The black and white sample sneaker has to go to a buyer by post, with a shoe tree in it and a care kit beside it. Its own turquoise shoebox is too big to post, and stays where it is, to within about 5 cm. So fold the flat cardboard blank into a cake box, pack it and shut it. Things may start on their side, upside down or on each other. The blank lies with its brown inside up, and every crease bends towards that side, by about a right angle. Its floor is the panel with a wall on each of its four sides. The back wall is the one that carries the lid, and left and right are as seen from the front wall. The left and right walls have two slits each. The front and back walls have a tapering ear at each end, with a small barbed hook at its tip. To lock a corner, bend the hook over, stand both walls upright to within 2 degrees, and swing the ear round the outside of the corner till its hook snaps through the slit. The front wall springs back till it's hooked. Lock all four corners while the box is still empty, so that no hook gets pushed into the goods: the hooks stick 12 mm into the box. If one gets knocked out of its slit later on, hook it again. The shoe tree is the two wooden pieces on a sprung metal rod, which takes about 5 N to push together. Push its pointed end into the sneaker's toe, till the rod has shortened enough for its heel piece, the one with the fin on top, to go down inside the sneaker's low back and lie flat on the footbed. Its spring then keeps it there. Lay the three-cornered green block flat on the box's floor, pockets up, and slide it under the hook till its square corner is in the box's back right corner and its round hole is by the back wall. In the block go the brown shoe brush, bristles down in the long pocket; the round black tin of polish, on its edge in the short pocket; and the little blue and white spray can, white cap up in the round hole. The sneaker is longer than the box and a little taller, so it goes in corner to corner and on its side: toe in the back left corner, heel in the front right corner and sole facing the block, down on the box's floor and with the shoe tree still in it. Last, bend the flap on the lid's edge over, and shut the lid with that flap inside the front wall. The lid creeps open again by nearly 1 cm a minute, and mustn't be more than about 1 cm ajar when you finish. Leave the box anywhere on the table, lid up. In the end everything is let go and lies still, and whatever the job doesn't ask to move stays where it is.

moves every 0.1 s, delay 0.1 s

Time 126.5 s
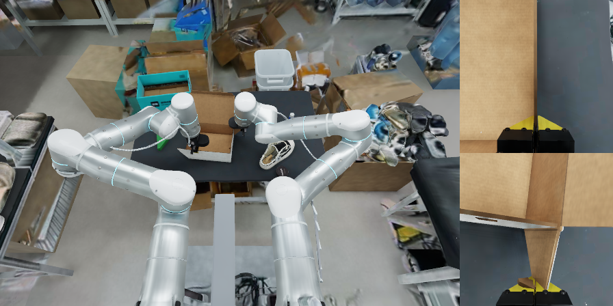C558 R513798485499594534497466594000e620690399 L445794442501600499487499401003e357671363

R499503491 L499502499
R497502491 L499502499
R496501492 L499502499
R495501491 L499502499
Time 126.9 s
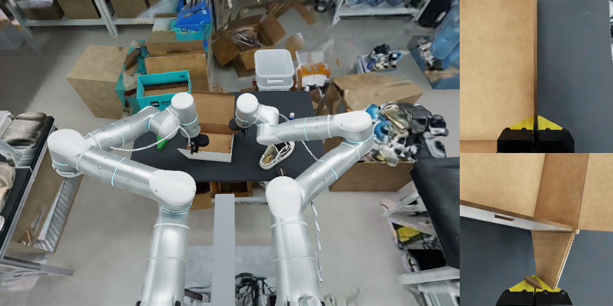C558 R513799483497594534493466594000e621690398 L445794442501600499487499401003e357671363

R494501491 L499502499
R494501492 L499502499
R496501495 L499502498
R496500496500500500500 L499502498
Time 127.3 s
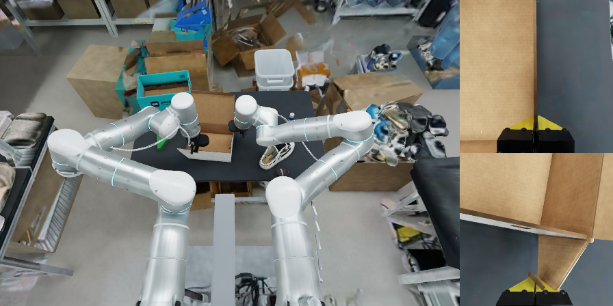C558 R511799480497594534493466594000e621690398 L444794442501600499487499401003e357671363

R496500496 L499502499
R495500495500501500500 L499502499
R496500496 L499502498
R496500496500501500500 L499502498
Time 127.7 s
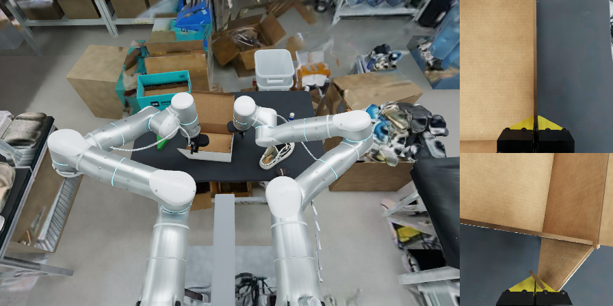C558 R510799479498594534495466594000e621690399 L444794442501600499487499401003e357671363

R496499497 L499502499
R496499497 L499502499
R497499498 L499502498
R498500498500501499500 L499502498
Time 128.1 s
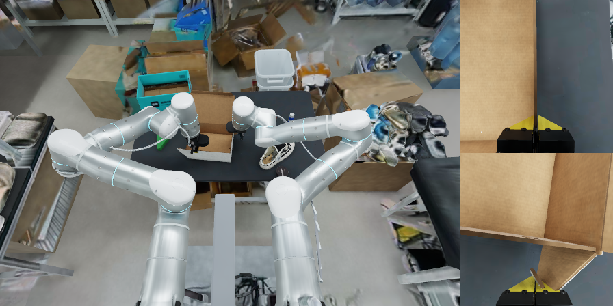C558 R509799478498594534496466594000e620690399 L444794442501600499487499401003e357671363

R497500497500503499500 L499502498
R496500497500503500500 L499502499
R496500497 L499502499
R497500497500502500500 L499502498
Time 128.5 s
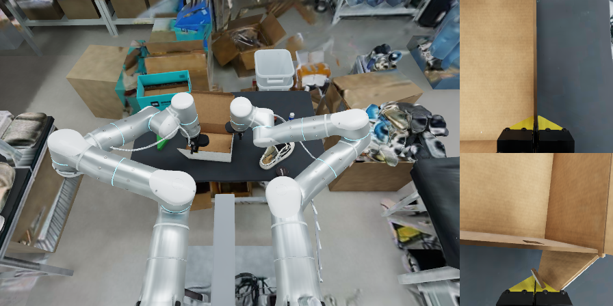C558 R508799478500594534500466594000e619690401 L444794442501600499487499401003e357671363

R497500497500503500500 L499502498
R496499497500502500500 L499502498
R496499497500502500500 L499502499
R496499498 L499502499
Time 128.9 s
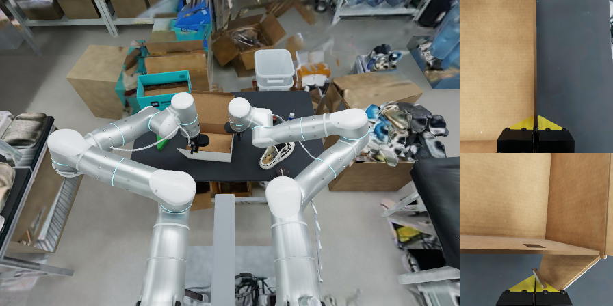C558 R508799477501594534503466594000e619690402 L444794442501600499487499401003e357671363

R497500499 L499502498
L499502498
L499502498
L499502499
L499502499
L499502498
L499502498
L499502498
L499502499
L499502499
L499502498
L499502498
R496501501500502500500 L499502498
R492501502500504500500 L499502499
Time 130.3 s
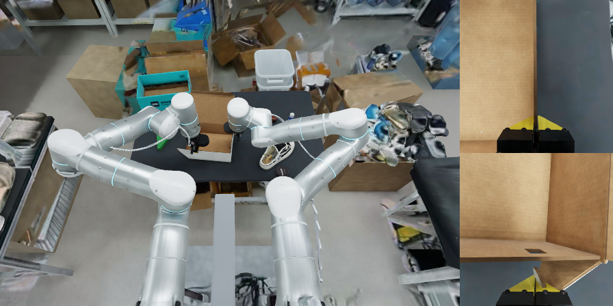C558 R507799476502594534504466594000e618691402 L444794442501600499487499401003e357671363

R490500501500504500500 L499502499
R491499500501504500500 L499502498
R491498500 L499502498
R491498499 L499502498
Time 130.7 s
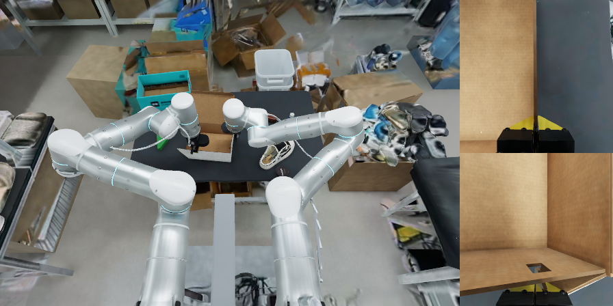C558 R504800476504594534510466593000e615691406 L444794442501600499487499401003e357671363

R492498500 L499502499
R494499501 L499502499
R494499502 L499502498
R494498502 L499502498
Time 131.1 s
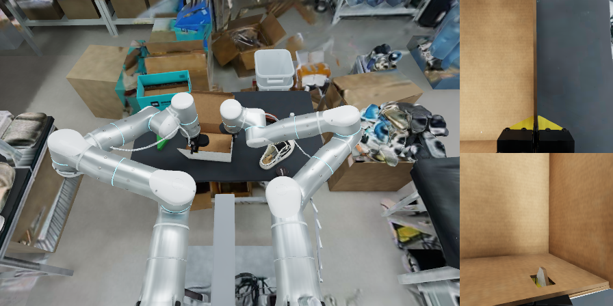C558 R501800475504594534510465593000e613692407 L444794442501600499487499401003e357671363

R495498502 L499502498
R496498502 L499502499
R496498502 L499502499
R497498501 L499502498
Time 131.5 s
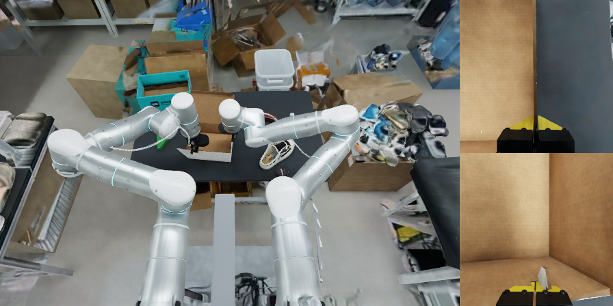C558 R500800476505594534510465593000e612692408 L444794442501600499487499401003e357671363

R499498501 L499502498
R501498500 L499502498
R503498500 L499502498
R504499500 L499502498
R506500500 L499502498
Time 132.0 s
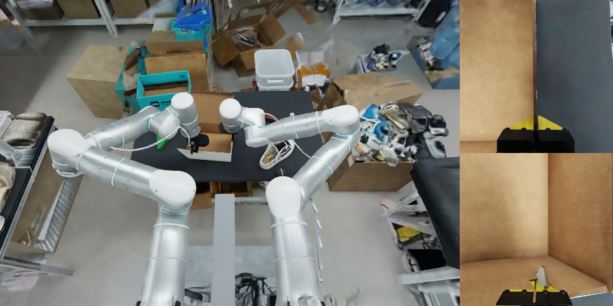C558 R501800476504594534510465593000e613692408 L444794442501600499487499401003e357671363

R508500500 L499502498
R511497499 L499502498
R514494499 L499502498
R513493499 L499502498
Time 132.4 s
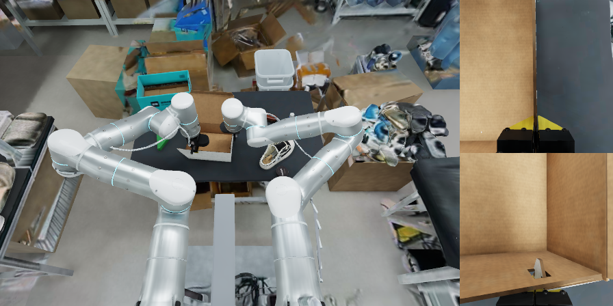C558 R503798476504594534510465593000e615691406 L444794442501600499487499401003e357671363

R508491500 L499502498
R505490499 L499502498
R503493500 L499502498
R503497500 L499502498
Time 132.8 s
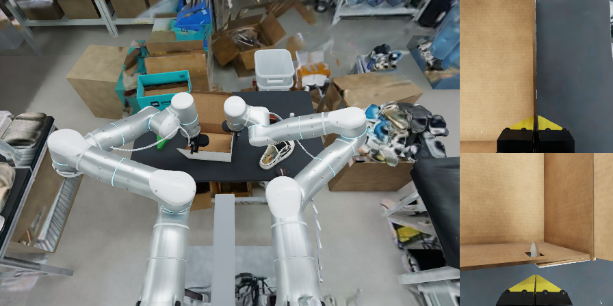C558 R505795476504594534510465593000e617690403 L444794442501600499487499401003e357671363

R503500500 L499502498
R503501500 L499502498
R503501500 L499502498
R503501500 L499502498
R503500500 L499502498
L499502498
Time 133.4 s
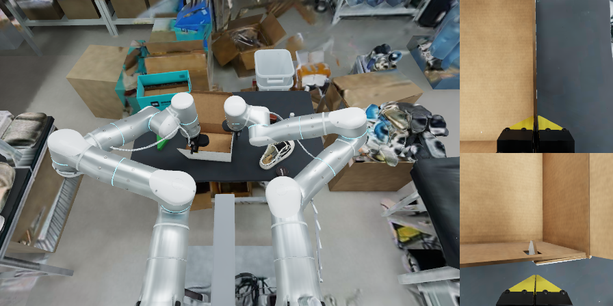C558 R506795476504594534510465593000e617690403 L444794442501600499487499401003e357671363

L499502498
L499502498
L499502498
L499502498
L499502498
R498494498499500500530 L499500498500500501524
R497489497499500500530 L499499498500500501524
R494483498500500501521 L500498499500501500517
